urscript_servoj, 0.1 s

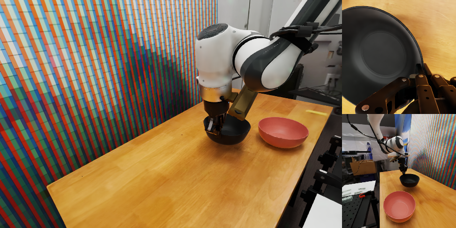R joints 17 23 13 -123 -31 140 40, 498 239 100, 9 -23 -97, -24 94 -24, 5. Camera 177 685 454, 71 -55 -44, -64 -76 -8
servoj([0.2952, 0.4052, 0.2248, -2.1493, -0.5454, 2.4396, 0.6937])
rq_move(241)

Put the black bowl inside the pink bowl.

servoj([0.2775, 0.2788, 0.2560, -2.1819, -0.4577, 2.3396, 0.6039])
rq_move(255)
